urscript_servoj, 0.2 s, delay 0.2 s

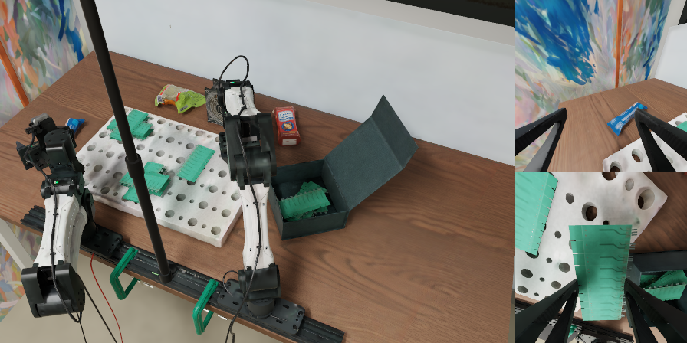R joints 33 117 98 -69 1 -1, 337 -42 117, 3 0 -100, 55 -84 2, 59. L joints 32 1 3 -7 -37 1, 121 445 207, 36 93 -6, 93 -36 -6, 91. Camera -445 -429 1050, 61 26 -75, 40 -92 1
servoj([0.5708, 2.0486, 1.7078, -1.2068, 0.0143, -0.0205]) # right
rq_move(88) # right
servoj([0.5647, 0.0215, 0.0554, -0.1249, -0.6437, 0.0087]) # left
rq_move(1) # left

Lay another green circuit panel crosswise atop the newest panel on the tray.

servoj([0.6658, 2.1135, 1.8154, -1.1822, -0.0451, -0.3233]) # right
rq_move(120) # right
rq_move(0) # left
